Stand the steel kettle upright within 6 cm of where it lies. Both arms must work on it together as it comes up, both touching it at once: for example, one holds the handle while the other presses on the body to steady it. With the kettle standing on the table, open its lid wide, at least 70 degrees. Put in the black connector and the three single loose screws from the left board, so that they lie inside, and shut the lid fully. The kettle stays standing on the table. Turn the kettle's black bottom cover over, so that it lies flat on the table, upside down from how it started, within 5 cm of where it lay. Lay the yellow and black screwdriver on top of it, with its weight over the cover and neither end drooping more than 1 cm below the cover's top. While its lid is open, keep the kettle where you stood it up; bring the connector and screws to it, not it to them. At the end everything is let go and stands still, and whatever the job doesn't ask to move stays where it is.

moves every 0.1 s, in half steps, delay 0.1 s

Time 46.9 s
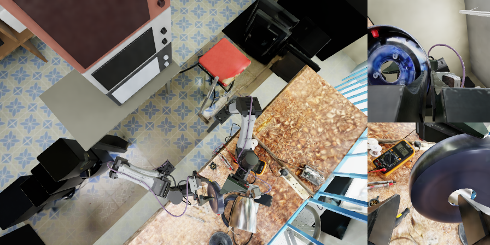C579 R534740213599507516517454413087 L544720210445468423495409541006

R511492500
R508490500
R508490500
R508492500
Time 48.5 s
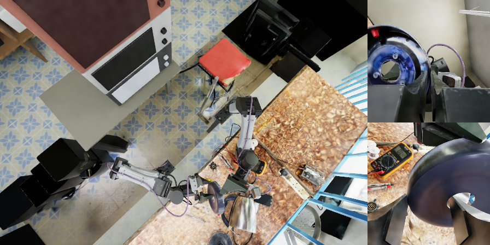C579 R536740213599504516516453413061 L544720210445468423495409541006

R499500501500500500480
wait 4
L499500501501500501514
L500500500501500501514
L500500500501500501511
hold
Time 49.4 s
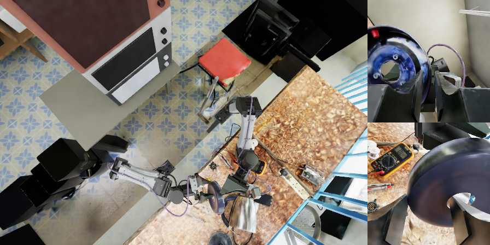C579 R536740213599504516516453413061 L544720210445468423495409541018

hold
hold
L501500501500500500512
L504502501500500500512
L533508503500500500508
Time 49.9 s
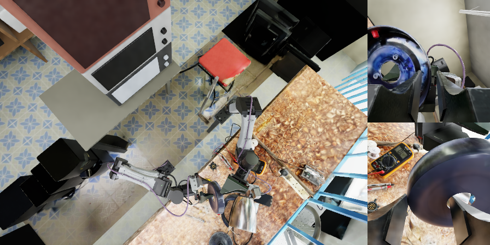C579 R536740213599504516516453413061 L544720210445468423495409541026

L560514504
L595530505498500487500
L609546507498502473500
R477542501497496535490 L608566503497506451496
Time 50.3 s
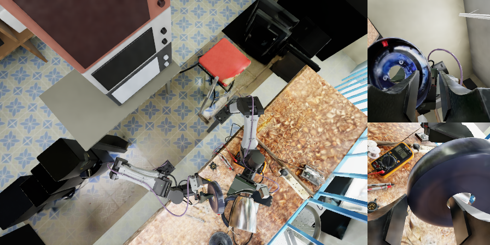C579 R536740213599505516516453413061 L555719209447468421492410542030

R455584504493492568490 L598578499495508432500
R441584502489490581490 L590584492494510420493
R433576497487488581490 L587592489492512412500
R429574491488488580490 L592610485493512411493
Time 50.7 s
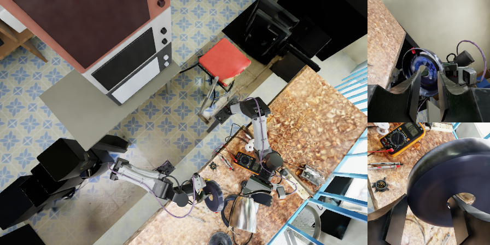C579 R532747213594531517530456415061 L575727208441481422465418546024

R425570486486490578490 L596628481498510412500
R422570481485490577490 L594640482501510412494
R422568478486492575490 L592646485502510414500
R421570472486492575490 L586648494502510414495
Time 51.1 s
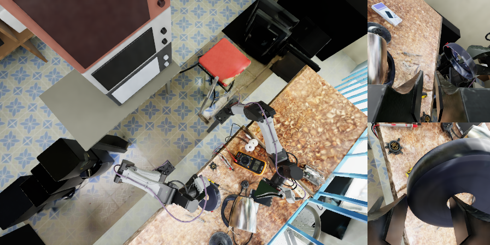C579 R524757210574565518549466420061 L592738202438504421433445550017

R424566469485492574490 L583650499502510414500
R430568466485492574490 L579650506502508414500
R433568464485494571490 L578646511499506414500
R444578460486492567490 L565628515500504434500
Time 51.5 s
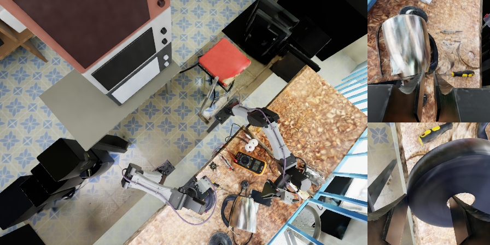C579 R517766206550586515560479423061 L604753199442524422419474552013

R452584457487490560490 L557608516500504453500
R462600456491492538490 L536582517505504474500
R466618454495492520490 L520564516508504488500
R472630454497498509490 L506546514510504496500
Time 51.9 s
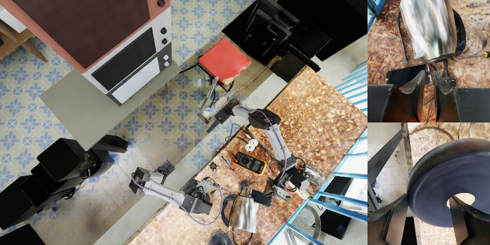C579 R512779199523597510568492427061 L613765199451537421415500553013

R490630452 L499536516508504500500
R495614468500498503490 L498534514509502503500
R490598482503500508490 L496534516510502504500
R494558492503500506490 L496530513510502504500
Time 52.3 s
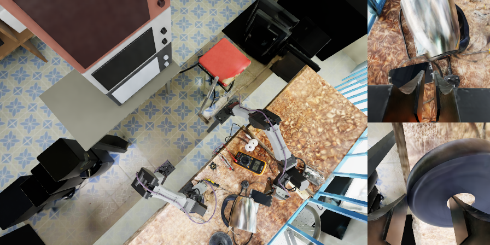C579 R506801193516598511567497426061 L614768200452539421416503554013

R496530496 L499522510507502504500
R494512497 L499512507
R490510502503502506490 L499502504
R485510505504502507490 L496498502
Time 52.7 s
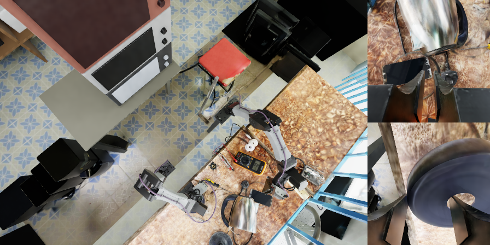C579 R507806192517598510568495427061 L614771201451541423416500554013

R483510506506502508490 L496496499
R483510506504502507490 L496496499
R485508507504500507490 L496494499
R487504507503500506490 L496494499
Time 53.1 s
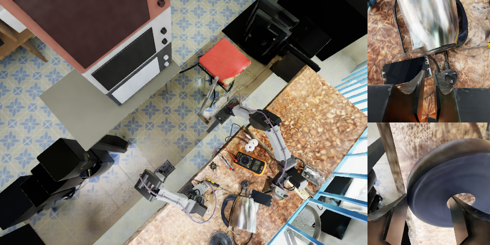C579 R507806192516598510567496426061 L614772201451541423416500554013

R492502506 L496494499
R493500504 L496494499
R493500504 L496494499
R493500504 L497494500
R494500503 L499496499
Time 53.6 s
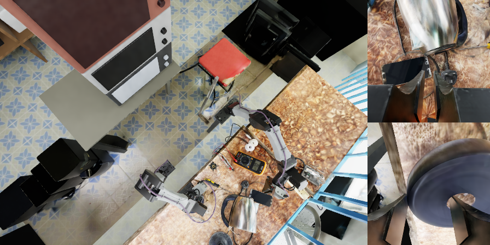C579 R506807192515598511567498426061 L614772201451541423416500554013

R497500503 L499496499
L499496499
L499496499
hold
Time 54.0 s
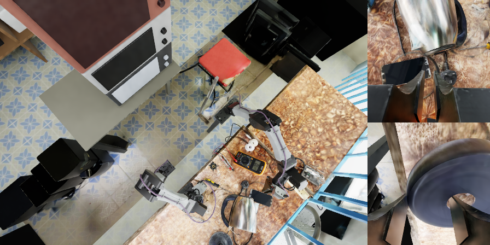C579 R505807192514598512567499426061 L614771201450541424416499554013

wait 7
R501504499
R503510497
R503514497
R504516496
R507518496
R511516494497500494490
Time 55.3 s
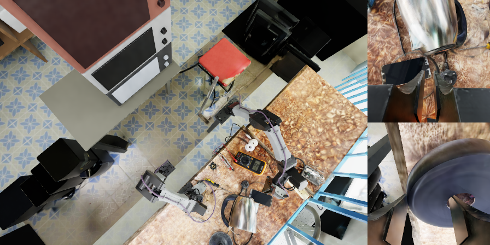C579 R504808193512598513567501426061 L614771201450541423416500554013

R511518494497500494490
R508516497
R507514498
R504512498
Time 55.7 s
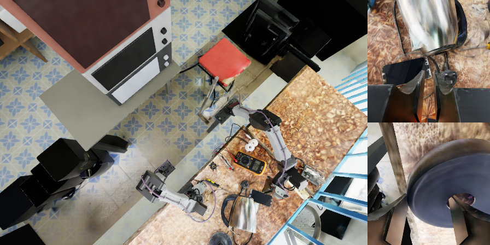C579 R505809192513598512567500426060 L614771201450541423416500554013

R504512498
R504512501
R504510501
R501508501
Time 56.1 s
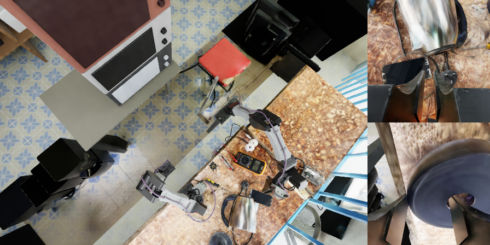C579 R505810192514598511567499426060 L614771201450541423416500554013

R500504503
R500504503
R500504503
R499504504503500500528
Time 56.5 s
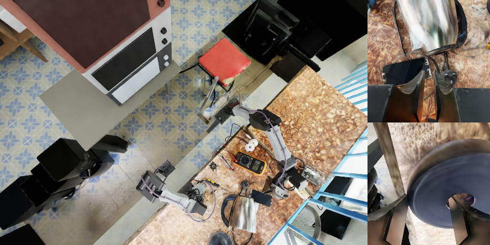C579 R506810192514598510567498426060 L614771201450541423416500554013

R499504504503500500528
R500504503503500500522
R507494498
R511492497
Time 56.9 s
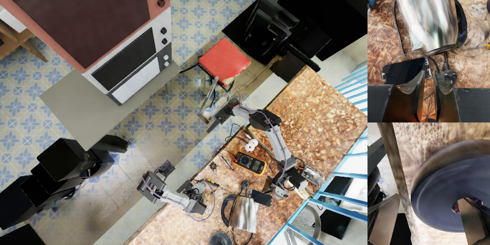C579 R504812193512599512567501426086 L614771201450541423416500554013

R511492497
R510492496
R510484496
R510476496
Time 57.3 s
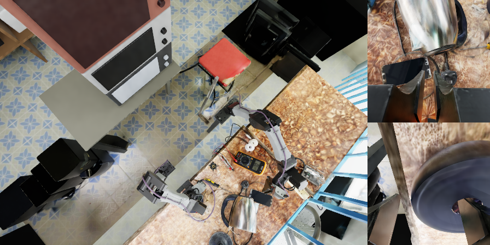C579 R504812193512598513567501426086 L614771201450541423416500554013

R508462494
R506452497
R506438506503518494500
R506430517507538493500
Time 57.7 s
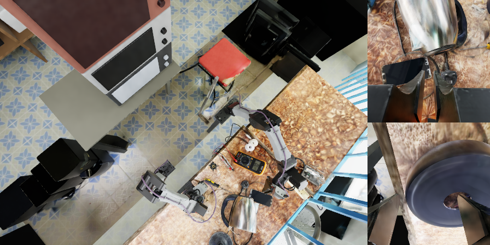C579 R507809192515598511567498426086 L614771201450541423416500554013

R527434523509562481500
R547440526509578473500
R570452534508586466500
R596458536506588459500
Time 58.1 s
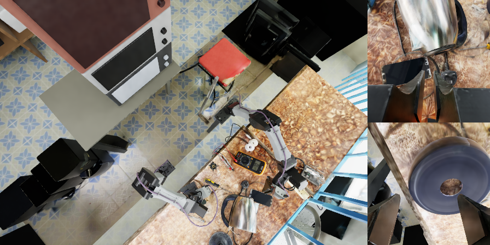C579 R510801193525597508548495413086 L614771201450541423416500554013

R614464534504590455491
R617470528502594455491
R614480525502594455485
R614488523503594453490
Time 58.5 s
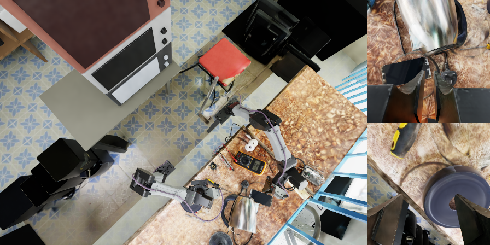C579 R525796202544590497508493401076 L614771201450541423416500554013

R604500519503592453484
R598508516502590455490
R573528514501568467486
R551540510497548477492
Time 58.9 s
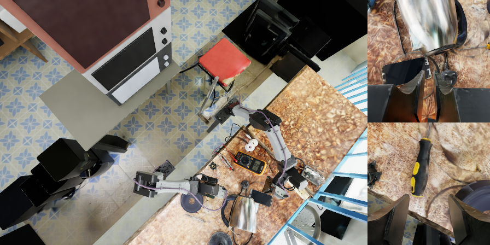C579 R538798210554582482471498404057 L614771201450541423416500554013

R532528498495532485495
R524512492494522486500
R522494488493516485500
R518492490493512487500
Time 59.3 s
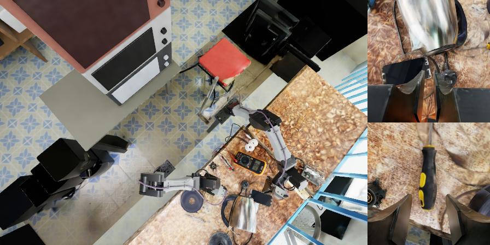C579 R541803212554581475459500409051 L614771201450541423416500554013

R514496491491510492500
R511496491493508493500
R508498494494506494500
R506500494496504496500
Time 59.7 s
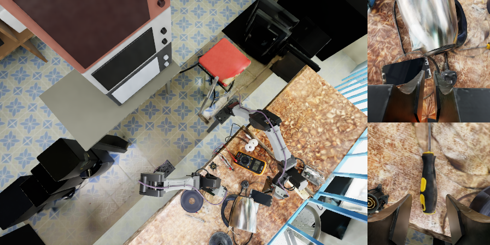C579 R543803211555578472456500410051 L614771201450541423416500554013

hold
hold
hold
hold
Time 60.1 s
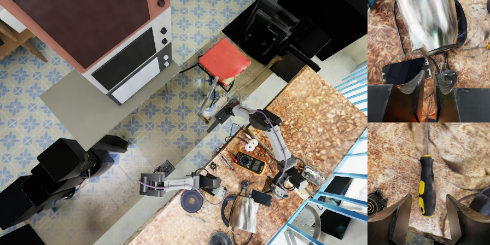C579 R544803210556577470454499411051 L614771201450541423416500554013

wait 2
R501512501
R504520501
R507528501
R510526501
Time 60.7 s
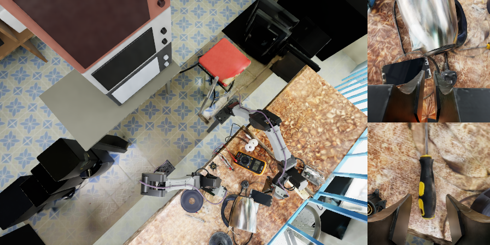C579 R544805210555578470454498411051 L614771201450541423416500554013

R511514500
R510510501
R507508501
R504510501
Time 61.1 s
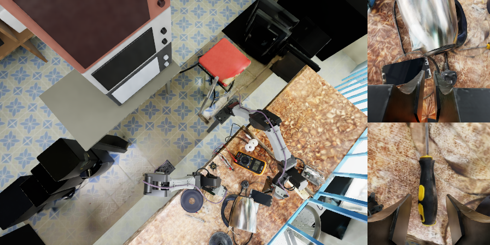C579 R544808210555578470454498411051 L614771201450541423416500554013

R503514500
R504512501
R504510501
R504508501
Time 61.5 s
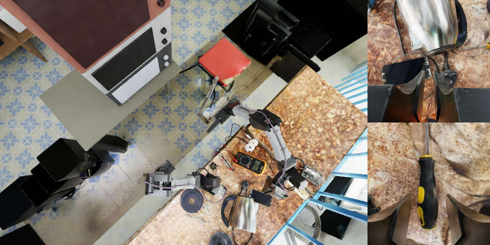C579 R544810210555578470454498411051 L614771201450541423416500554013

R504504501
hold
hold
hold
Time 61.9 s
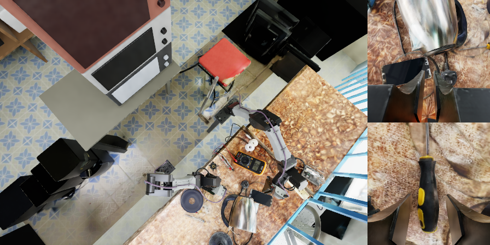C579 R545811210556577470454498411051 L614771201450541423416500554013

hold
hold
R499502501501498501460
R499502501501498501460
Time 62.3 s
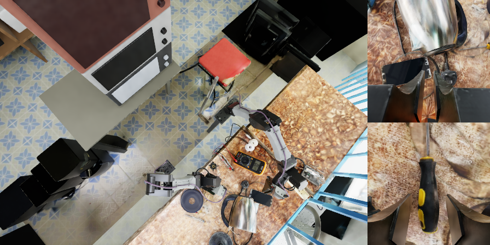C579 R545811210556577470454499411043 L614771201450541423416500554013

R499502501501498501465
R499500501501498501470
R499502501501498501470
R499502501501498501470
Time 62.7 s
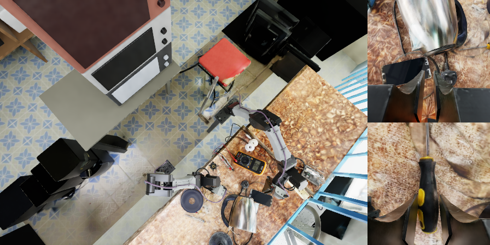C579 R545811210556577470454498411031 L614771201450541423416500554013

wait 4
R476494508505500513490
R451488514509500528490
R428476523509500528490
R410462531508500524490
R408440507503502511490
R419426481499502501490
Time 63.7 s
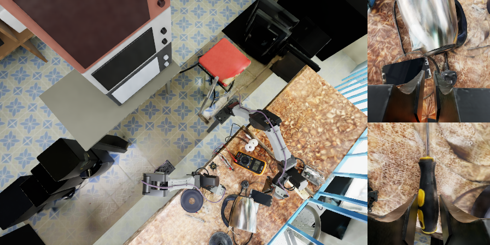C579 R539810213549583473456497410031 L614771201450541423416500554013

R425434451497506497490
R428450434496506496490
R438472444
R441482446496498499490
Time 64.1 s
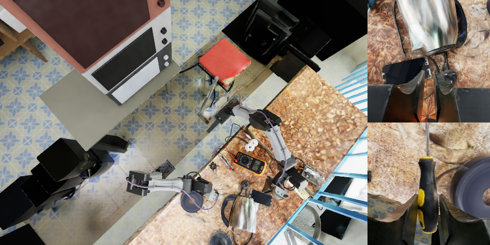C579 R528798206552581472453499412031 L614771201450541423416500554013

R445484445496496496490
R452484449496498493490
R459486450494500492490
R468490456494498492490
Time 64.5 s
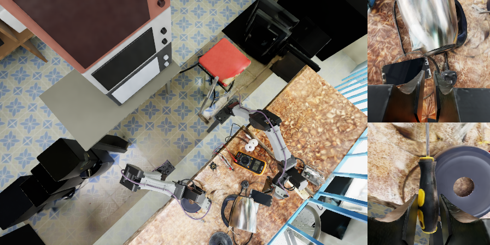C579 R520798197552580469451499413031 L614771201450541423416500554013

R469494454494500492490
R478488460491500489490
R488490469493500487490
R495490476493500487490
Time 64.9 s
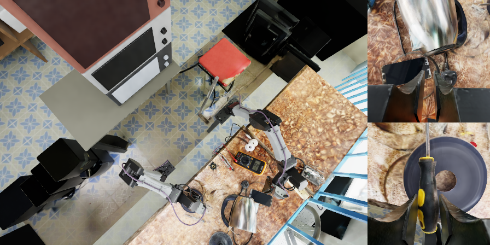C579 R513800191551580469448499414031 L614771201450541423416500554013

R501492479493502490490
R505488480493502490490
R507488479491504489490
R504490476493504490490
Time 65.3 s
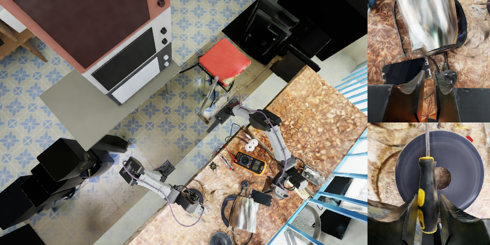C579 R511802190550580468448499415031 L614771201450541423416500554013

R501494479493506490490
R504490479493504490490
R508488483493502490490
R512482484493502490490
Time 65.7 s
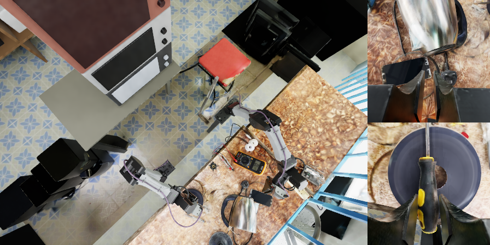C579 R509804188550581468446499416031 L614771201450541423416500554013

R514480485493502490490
R512482487494502492490
R511482488494502492490
R511484488494502492490
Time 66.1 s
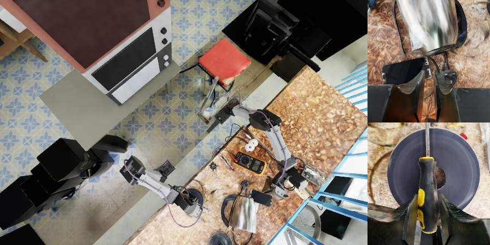C579 R509803188550580467446499416031 L614771201450541423416500554013

R510484490496502493490
R505486491497502494490
R504490496
R503492497
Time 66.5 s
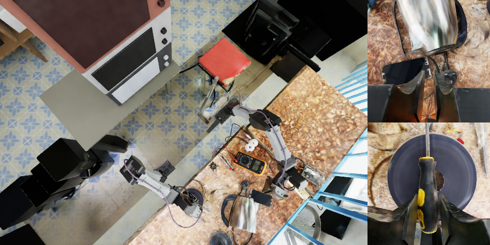C579 R510802187552578466445499416031 L614771201450541423416500554013

R504494498
R503496500
R503496500
R503496500
R503496500
R503496500
R501496499
R501496499
R501496499
R501496499
hold
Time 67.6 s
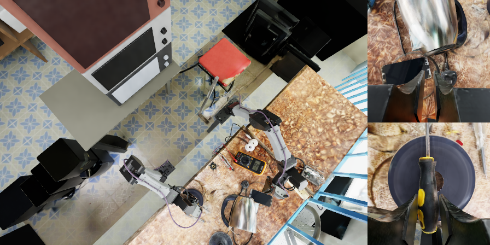C579 R510802187552578465445499416031 L614771201450541423416500554013

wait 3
R499508501
R499514501
R499516501
R499520501
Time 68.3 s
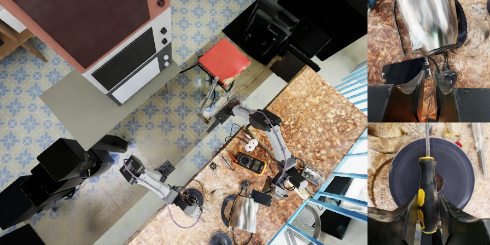C579 R511801186553577465445499416031 L614771201450541423416500554013

R497526503
R494528503
R492532506
R489536509503500506490
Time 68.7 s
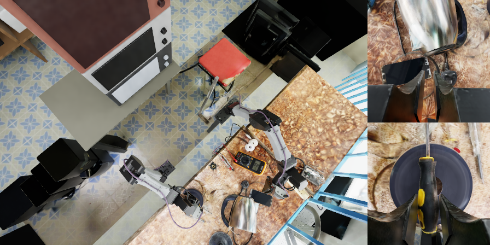C579 R512800185555575463445499416031 L614771201450541423416500554013

R486536509504500507490
R485534510504500507490
R488532510504500507490
R488532510504500507490
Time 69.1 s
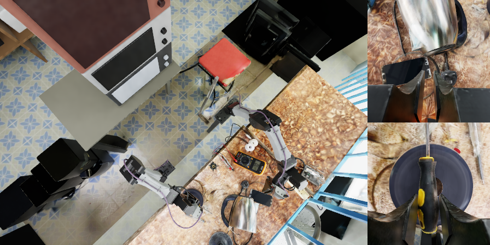C579 R512801185555575463445499416031 L614771201450541423416500554013

R489528509504500507490
R493516504
R499504501
R499504501
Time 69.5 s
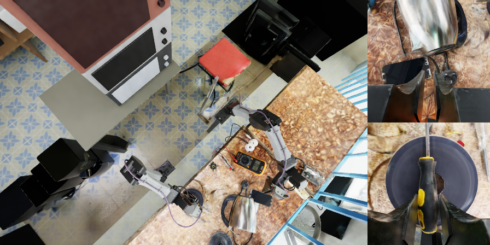C579 R511804186553577465445499416031 L614771201450541423416500554013

R496504502
R496504502
R496504502
R496504502
R496504502
R496504502
R496504502
R496504502
R496504502
R497504503
R496504502
R496504502501500501518
R496504502501500501518
R497504503501500501516
hold
